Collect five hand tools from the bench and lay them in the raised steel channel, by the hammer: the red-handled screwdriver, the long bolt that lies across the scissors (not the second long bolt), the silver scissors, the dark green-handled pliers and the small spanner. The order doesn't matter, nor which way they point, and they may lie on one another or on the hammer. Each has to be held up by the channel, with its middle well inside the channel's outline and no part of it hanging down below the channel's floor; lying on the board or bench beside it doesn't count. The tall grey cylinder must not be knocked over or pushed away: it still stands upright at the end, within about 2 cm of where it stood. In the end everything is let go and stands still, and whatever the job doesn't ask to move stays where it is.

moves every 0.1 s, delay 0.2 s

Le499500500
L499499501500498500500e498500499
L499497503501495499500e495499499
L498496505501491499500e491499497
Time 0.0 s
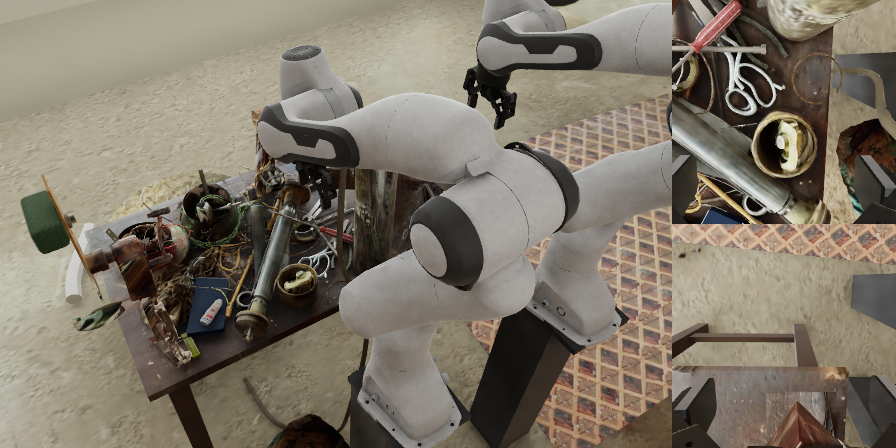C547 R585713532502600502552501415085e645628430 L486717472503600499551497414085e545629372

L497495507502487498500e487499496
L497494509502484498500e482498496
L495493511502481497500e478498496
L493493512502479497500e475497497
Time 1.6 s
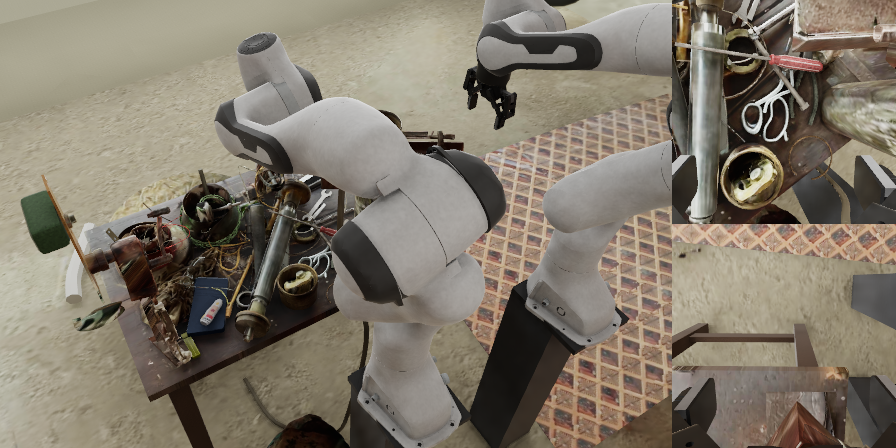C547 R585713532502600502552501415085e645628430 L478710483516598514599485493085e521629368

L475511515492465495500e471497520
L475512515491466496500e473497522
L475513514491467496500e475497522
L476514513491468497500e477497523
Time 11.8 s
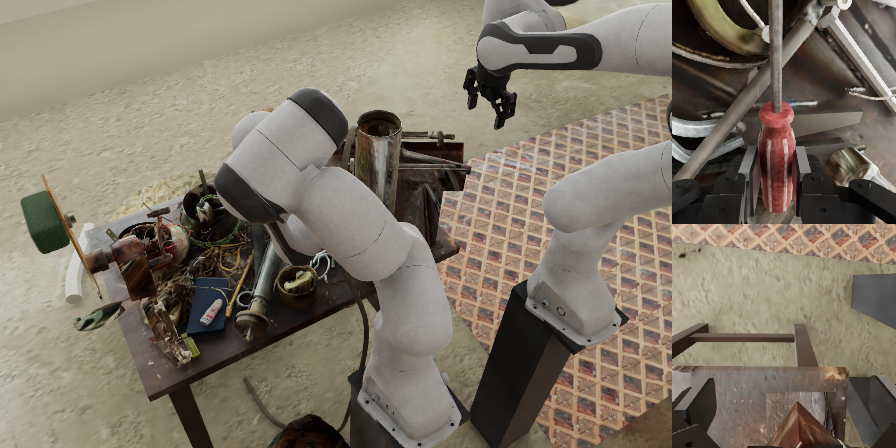C547 R585713532502600502552501415085e645628430 L499780502533589531527459587018e478639414

hold
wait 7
L497493496500501500490
L495485494501502499490
L488480487503505497490
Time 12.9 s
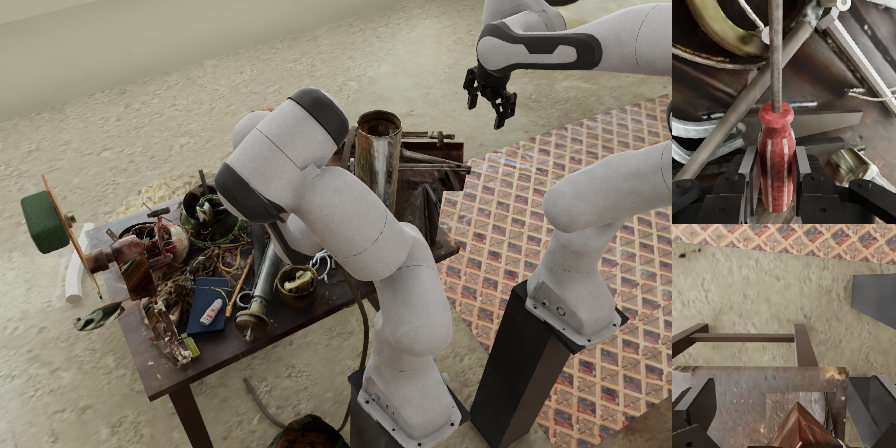C547 R585713532502600502552501415085e645628430 L499780502532589531528460587018e478639413

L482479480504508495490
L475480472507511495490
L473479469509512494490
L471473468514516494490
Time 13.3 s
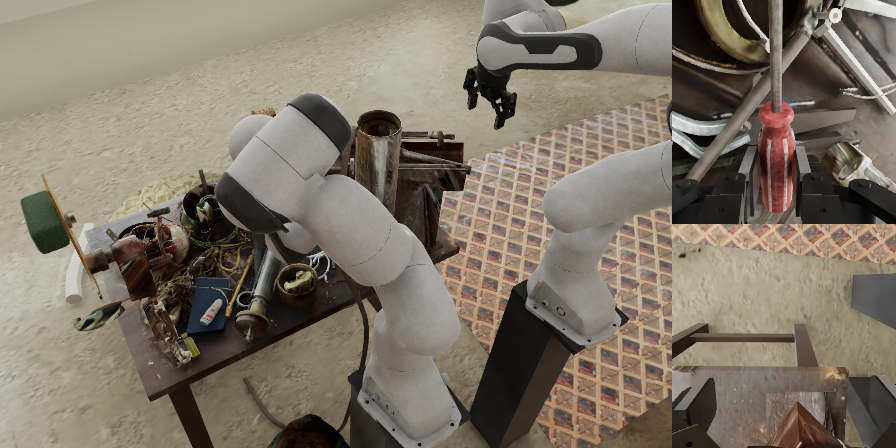C547 R585713532502600502552501415085e645628430 L493775498534589531531458586018e480637403

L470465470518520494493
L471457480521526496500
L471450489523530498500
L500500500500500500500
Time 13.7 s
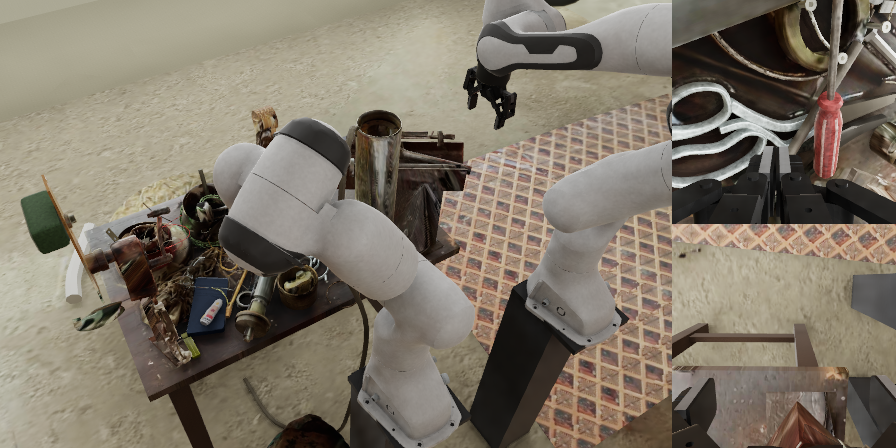C547 R585713532502600502552501415085e645628430 L484772486539587529543455578002e481637389

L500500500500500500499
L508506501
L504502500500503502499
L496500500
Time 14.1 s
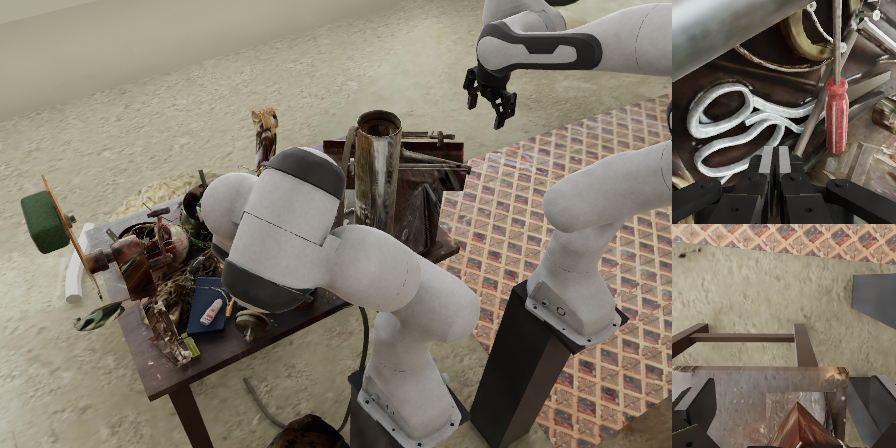C547 R585713532502600502552501415085e645628430 L482768482544585529549450572002e481640379

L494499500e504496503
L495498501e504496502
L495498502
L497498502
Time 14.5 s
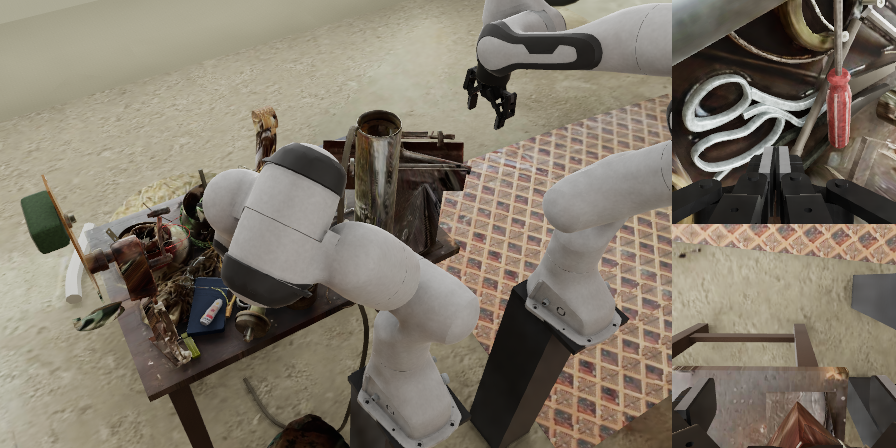C547 R585713532502600502552501415085e645628430 L482769482544586528550451572002e481640380

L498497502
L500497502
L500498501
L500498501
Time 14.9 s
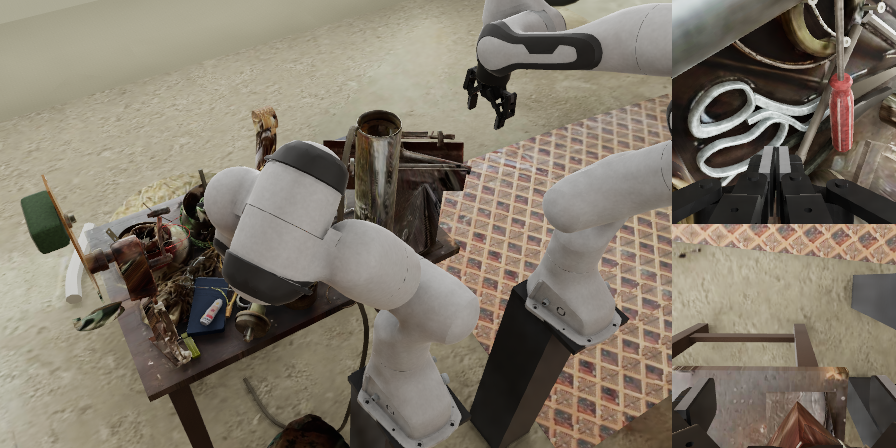C547 R585713532502600502552501415085e645628430 L481769482542586528551451571002e481639380

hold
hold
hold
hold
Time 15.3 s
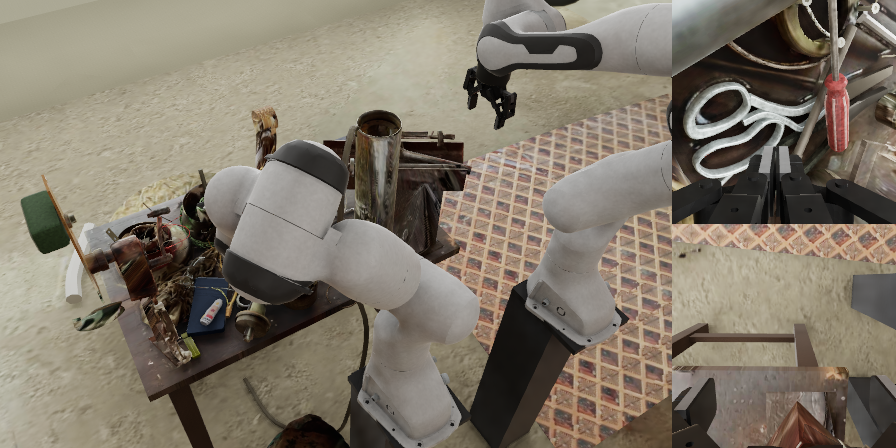C547 R585713532502600502552501415085e645628430 L481768483543586529551451570002e481639380

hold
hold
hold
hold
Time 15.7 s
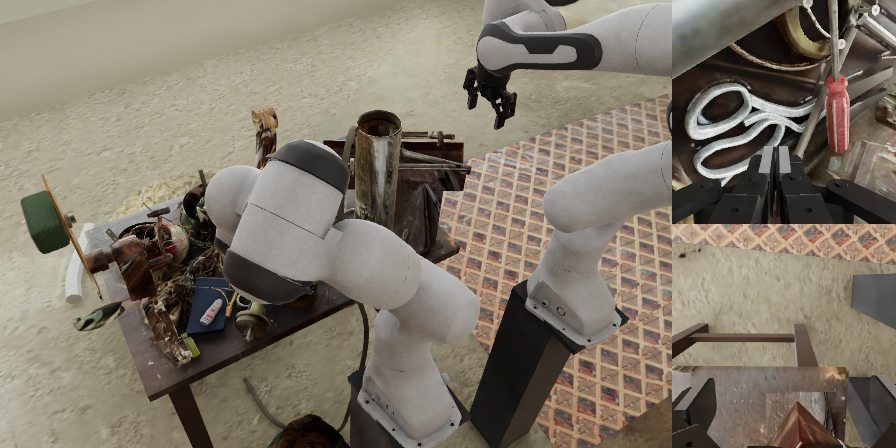C547 R585713532502600502552501415085e645628430 L481768483543586529551451570002e482639380

hold
L499500506498496499529
L498501513496492499529
L498502524494486500528
L497504534491481501515
L497505528492486502500
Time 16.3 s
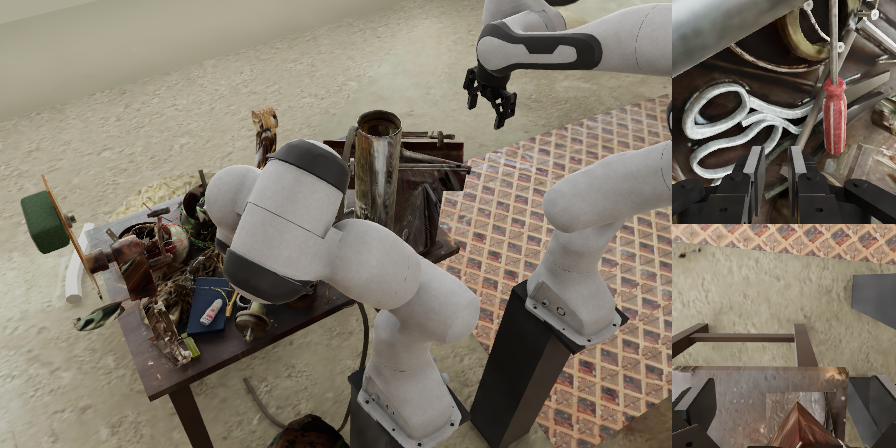C547 R585713532502600502552501415085e645628430 L481768485542585531546451574027e482638383

L501509525492489504500
L504510520494490505500
L506511518495490505500
L506509513496492503500
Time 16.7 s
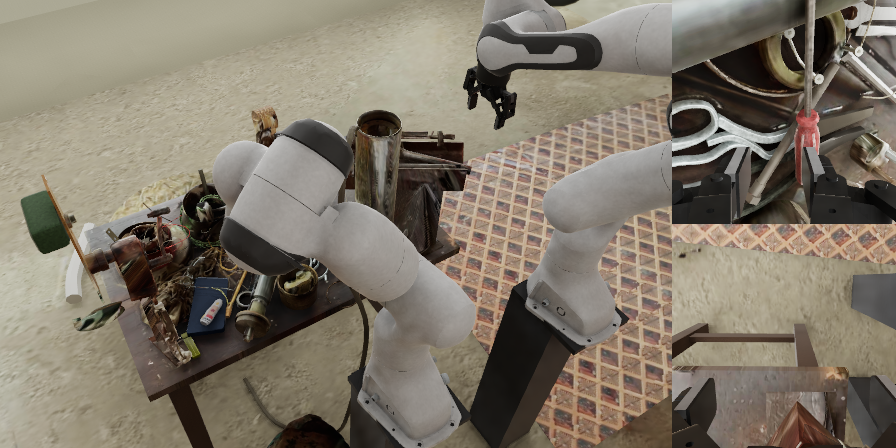C547 R585713532502600502552501415085e645628430 L482769492537588531538455581030e482636390

L508509508496494503500
L508509504497496503500
L508509503498496503500
L509509502498497503500
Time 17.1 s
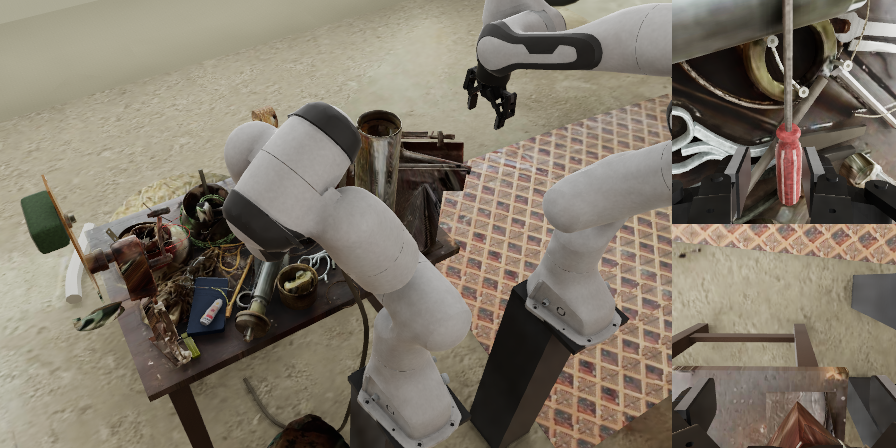C547 R585713532502600502552501415085e645628430 L484770496531590531535459585030e483634398

L510508502498497503500
L510508503498497502500
L509507503498497502500
L506506502498497502500
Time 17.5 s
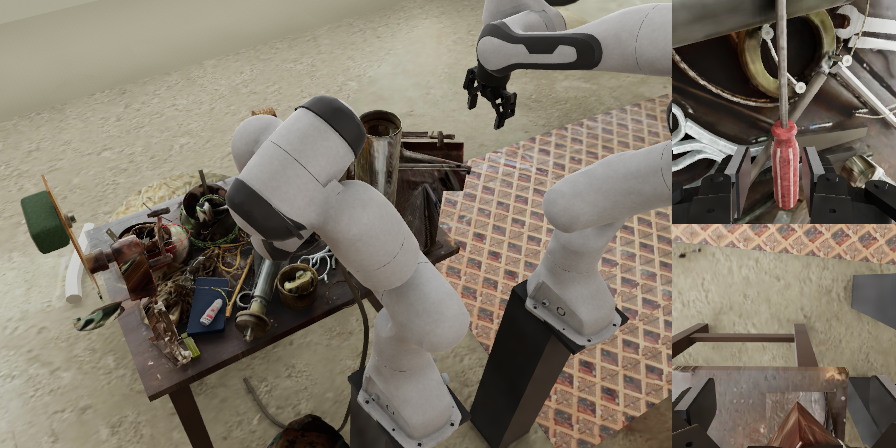C547 R585713532502600502552501415085e645628430 L486771497529591531535460585030e484634401

L504505501498497501500
L502504500498497500500
L501504500
L502504501
